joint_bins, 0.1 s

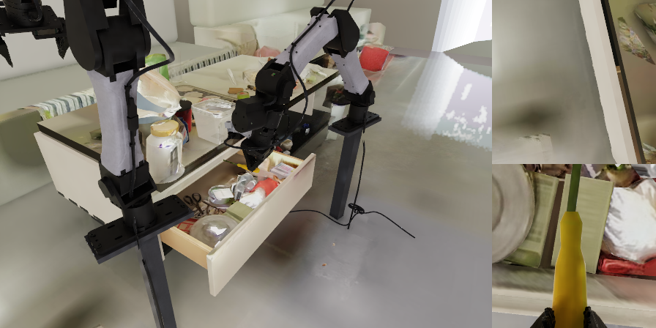R joints 92 133 103 -53 14 71, 23 67 -4, 24 11 -96, 34 -94 -2, 14. L joints 13 78 100 -84 5 10, 278 451 304, 48 2 -88, 3 -100 -1, 94. Camera -516 546 458, 65 -55 -53, -65 -76 0

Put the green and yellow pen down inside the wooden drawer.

127 135 127 134 124 126 0 128 128 128 128 128 128 255
